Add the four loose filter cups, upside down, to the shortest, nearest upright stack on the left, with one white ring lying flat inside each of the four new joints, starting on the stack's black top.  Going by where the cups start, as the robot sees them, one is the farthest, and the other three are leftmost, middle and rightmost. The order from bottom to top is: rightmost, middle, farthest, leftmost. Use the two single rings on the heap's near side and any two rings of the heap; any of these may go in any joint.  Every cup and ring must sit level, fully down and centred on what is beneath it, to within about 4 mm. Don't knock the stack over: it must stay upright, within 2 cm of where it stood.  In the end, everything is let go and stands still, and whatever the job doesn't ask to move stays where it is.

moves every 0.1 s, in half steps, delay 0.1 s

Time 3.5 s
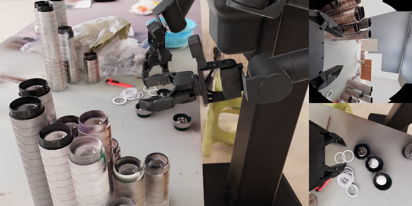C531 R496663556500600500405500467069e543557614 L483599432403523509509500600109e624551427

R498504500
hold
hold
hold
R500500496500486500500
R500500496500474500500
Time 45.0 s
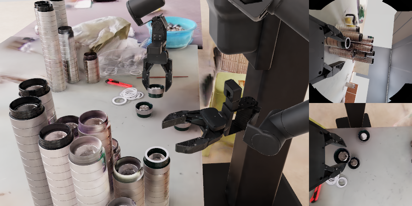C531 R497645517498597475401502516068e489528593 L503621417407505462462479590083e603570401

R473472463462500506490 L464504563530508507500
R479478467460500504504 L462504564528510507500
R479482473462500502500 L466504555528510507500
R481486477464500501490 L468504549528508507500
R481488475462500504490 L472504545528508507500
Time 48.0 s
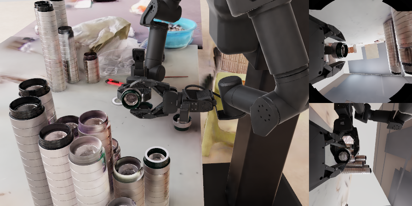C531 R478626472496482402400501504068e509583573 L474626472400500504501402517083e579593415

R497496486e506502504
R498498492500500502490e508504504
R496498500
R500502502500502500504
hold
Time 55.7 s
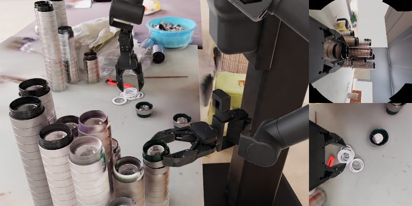C531 R471664548507600501400507505069e493539596 L498621399410499455455500590068e603569398

L500508502
L502506502
L502506502
L502506502
L502504502
L500504502
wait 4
R500500500500500500481 L500500500500500500514
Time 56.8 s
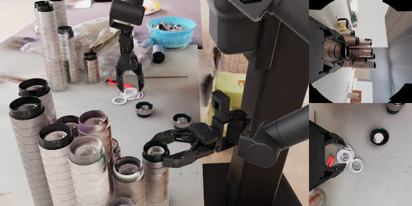C531 R471665548507600501400507505069e493539596 L498622399410500455455500590068e602569399

R500500500500500500481 L500500500500500500509
R500500500500500500485 L500496500500500502507
R500500500500500500494 L500494500
R500500500500500500494 L498496500
R500500500500500500494 L498496500
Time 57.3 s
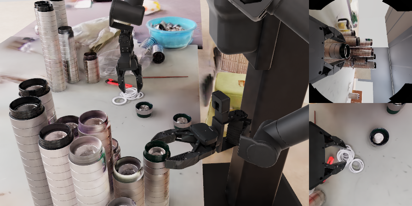C531 R471665548507600501400507505056e493538597 L498622400411500455455500589076e603569399

R500500500500500500504
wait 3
R500470500 L524500511
R500440500 L549500522
R494450500 L543508516
R493452484496500504500 L531510529498502494500
R503442470492500502500 L530506545492504496500
R499446468490500502500 L530508541494504496500
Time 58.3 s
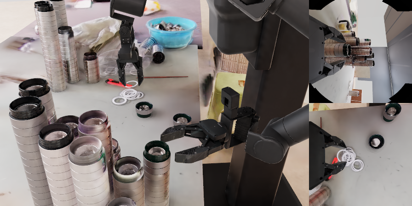C531 R472653545507600498400507504056e495534599 L506622407410498457457503590076e606568403

R498456460490500504500 L510512544492504494500
R506460448488500502500 L494512556488506494500
R504462446488498502500 L490508554490504496500
R502464446488498504500 L484506551490504496500
R504464440488498504500 L480508557488506494500
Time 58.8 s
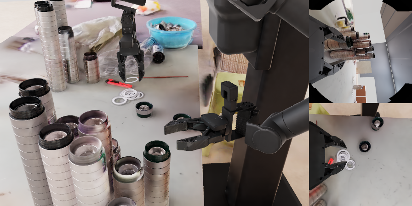C531 R473643534504599489400505503056e495531600 L505624419408498461461513591076e608570409

R504470444488498502500 L480506553490506496500
R508472442488498502500 L482506545490506496500e501510526
R509470436488500502500 L482506541488506496500e501510522
R510472440488498502500 L485504533490506496500
R508474440488498502500 L483504533490506496500
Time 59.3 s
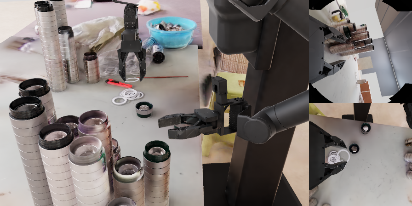C531 R475636519502598478400502502056e493532598 L501625430406497467467524591076e608572415

R509474434488498502500 L482504539488506496500
R508476438488498502500 L483504535490506496500
R510476440486498503500 L482504539488508496500
R510476438484498503500 L478506547484508495500
R511478435482496503500 L472506551484508495500e484516503
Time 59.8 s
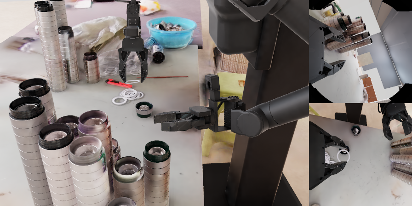C531 R477630504500595467400500501056e490533595 L496626440404497473474537589076e607575418

R510480438482496503500 L472506551484510495500e482518499
R510482440482498503500 L470502553484510497500
R510480438482498505500 L470504553484510495500
R512484437482498503500 L466504553484510495500
R511484435482496503500 L464504551484508497500e476524505
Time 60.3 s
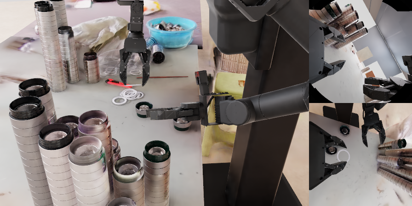C531 R479626488498588453400497499056e489536592 L489628453402498482484551584076e604579420

R509488434482498503500e485510479 L466504545484508497500e474522497
R509490430482498503500e483512473 L470500541482510497500
R510500438484498503500 L475502533484510495500
R506504446486498505500 L477502527488508494500
R507506470492498500500 L485500517494504498500e484510489
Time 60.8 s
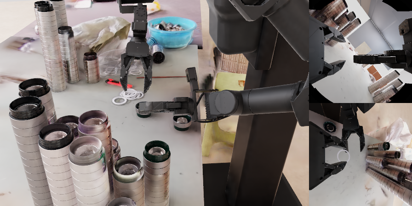C531 R480624472495580440400492498056e487540588 L482629462401500490492564577076e600582421

R505512476494498500500 L490500512e481512487
R499518476494500500500 L490500510
R505520480494500500500 L492502508
R501518484 L490504508
R504516488 L488504510
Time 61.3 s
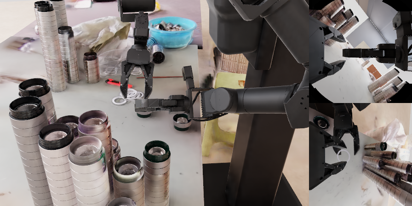C531 R481627467495577436400492498056e486544585 L479628464400499490492564576076e597585420

R502512488 L488502510e482510493
R500512490 L492502508e481510487
R500512490 L494500506
R500512490 L498500504
R500508492
